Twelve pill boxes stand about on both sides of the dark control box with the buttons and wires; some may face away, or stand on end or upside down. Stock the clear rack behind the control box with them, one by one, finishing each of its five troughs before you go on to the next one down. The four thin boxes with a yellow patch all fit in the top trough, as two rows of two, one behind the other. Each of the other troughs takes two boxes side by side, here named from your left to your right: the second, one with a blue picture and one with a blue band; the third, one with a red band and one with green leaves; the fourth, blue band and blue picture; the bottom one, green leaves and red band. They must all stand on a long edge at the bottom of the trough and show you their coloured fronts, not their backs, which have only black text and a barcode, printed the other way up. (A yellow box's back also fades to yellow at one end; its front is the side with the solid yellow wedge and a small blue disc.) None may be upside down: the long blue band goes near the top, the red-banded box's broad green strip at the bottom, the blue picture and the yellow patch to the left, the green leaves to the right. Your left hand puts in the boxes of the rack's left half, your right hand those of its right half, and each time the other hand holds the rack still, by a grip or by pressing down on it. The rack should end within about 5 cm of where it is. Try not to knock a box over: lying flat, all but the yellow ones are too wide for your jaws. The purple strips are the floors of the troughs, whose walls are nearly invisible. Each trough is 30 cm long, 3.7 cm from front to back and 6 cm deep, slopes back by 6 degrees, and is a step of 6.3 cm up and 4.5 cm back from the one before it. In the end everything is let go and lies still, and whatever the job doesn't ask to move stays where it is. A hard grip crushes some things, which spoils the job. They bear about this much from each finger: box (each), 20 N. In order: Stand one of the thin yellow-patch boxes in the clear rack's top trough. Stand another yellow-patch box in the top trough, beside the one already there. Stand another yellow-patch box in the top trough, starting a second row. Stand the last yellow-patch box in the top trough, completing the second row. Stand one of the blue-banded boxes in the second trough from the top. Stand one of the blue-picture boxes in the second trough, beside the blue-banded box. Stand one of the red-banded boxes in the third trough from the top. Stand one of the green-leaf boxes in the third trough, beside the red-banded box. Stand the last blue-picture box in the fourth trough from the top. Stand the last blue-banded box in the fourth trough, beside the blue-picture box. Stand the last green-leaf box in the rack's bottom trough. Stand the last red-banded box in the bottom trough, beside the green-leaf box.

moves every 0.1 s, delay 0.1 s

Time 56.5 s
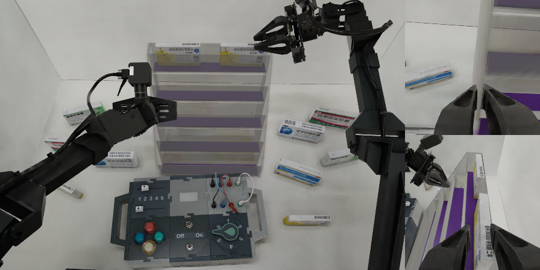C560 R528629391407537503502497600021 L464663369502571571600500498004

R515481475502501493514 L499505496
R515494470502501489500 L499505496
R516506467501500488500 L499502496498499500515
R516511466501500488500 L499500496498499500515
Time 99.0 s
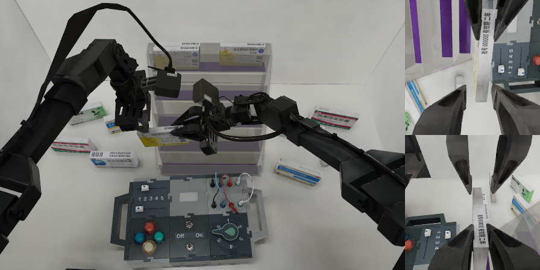C560 R479650343408540502504505600012 L464648344518598490496491400026

R531489522501495498500 L495500507507479497500
R532486523501496499500 L495504507507478497500
R530481524501496500500 L496506507507478497500
R529478525501496501500 L496506508507479497500
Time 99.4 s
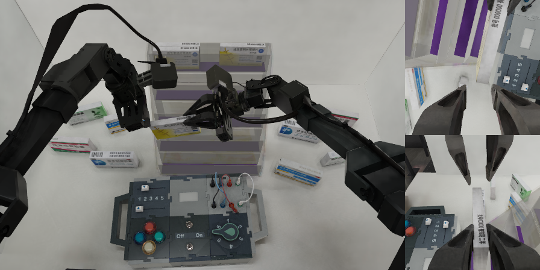C560 R487646348409541494496504600012 L464646347522597506522501403026

R523484519 L496506505504486498500
R522483519501499501500 L497507505504486499500
R523480521501498501500 L497508506505484499500
R520483519 L498507505504487499500
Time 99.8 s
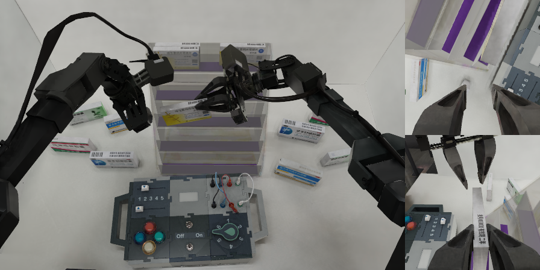C560 R493639354409540491491502600012 L463647350523596517542506410026

R524484522500499501500 L500507505505487498500
R524481523500499502500 L501508506506484497500
R526479525500499503500 L501509508507481497500
R527480526501500503500 L501509508507480497500
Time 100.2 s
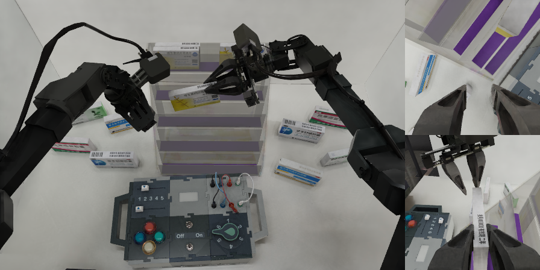C560 R498633360408538489488502599012 L463648352522594527557510418026

R527480526501500504500 L501509509507480497500
R526479525501501504500 L500509509508481497500
R527479524501502505500 L500510509508481496500
R528480523501503505500 L499510508508481496500
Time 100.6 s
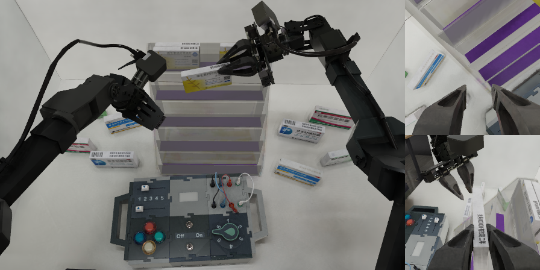C560 R506625369407534488487500599012 L464650356518589542579513440026

R529480523502504505500 L499510509508481496500
R530479523502504505500 L499510509508482496500
R530481523502505505500 L499510509508483496500
R530483522502506505500 L499511509508484496500
